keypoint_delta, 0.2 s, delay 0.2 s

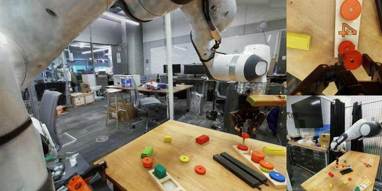R 411 283 548, -1 100 0, -100 -1 2, 35. Camera 366, -1 20 98, 100 3 0

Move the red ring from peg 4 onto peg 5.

R502502498465500501535500500
